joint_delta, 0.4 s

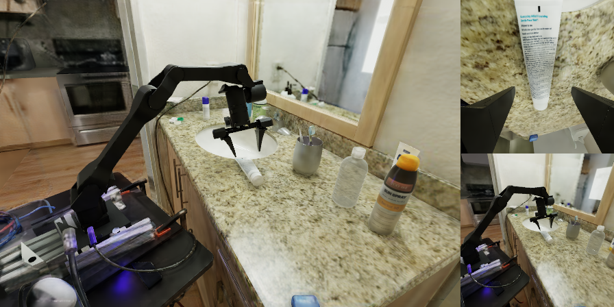R joints -15 132 129 -84 22 -68, 420 -185 74, -6 -38 -92, 79 -58 18, 75. Camera -91 -579 392, 66 60 -46, 68 -73 2

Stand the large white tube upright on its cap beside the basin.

R494510493510501485499
